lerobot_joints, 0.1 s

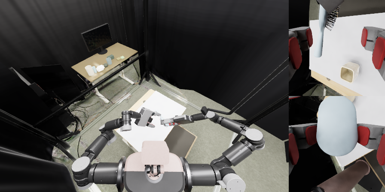R joints -136 -41 -62 103 -13 38 -10, 414 -126 278, 16 69 -70, 13 -72 -68, 54. L joints -150 -104 152 -97 -41 91 41, 437 -50 301, 28 -54 -79, -67 48 -56, 106. Camera -56 29 1293, 62 3 -78, 2 -100 -3
{"right_j1.pos": -136.3, "right_j2.pos": -40.9, "right_j3.pos": -61.8, "right_j4.pos": 103.0, "right_j5.pos": -13.0, "right_j6.pos": 38.3, "right_j7.pos": -9.5, "right_grip.pos": 51, "left_j1.pos": -150.2, "left_j2.pos": -104.1, "left_j3.pos": 151.9, "left_j4.pos": -96.7, "left_j5.pos": -41.5, "left_j6.pos": 91.3, "left_j7.pos": 41.1, "left_grip.pos": 100}

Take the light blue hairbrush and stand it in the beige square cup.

{"right_j1.pos": -136.3, "right_j2.pos": -40.9, "right_j3.pos": -61.8, "right_j4.pos": 103.0, "right_j5.pos": -13.0, "right_j6.pos": 38.3, "right_j7.pos": -9.5, "right_grip.pos": 21, "left_j1.pos": -150.1, "left_j2.pos": -105.4, "left_j3.pos": 154.3, "left_j4.pos": -96.5, "left_j5.pos": -39.4, "left_j6.pos": 88.5, "left_j7.pos": 45.8, "left_grip.pos": 100}
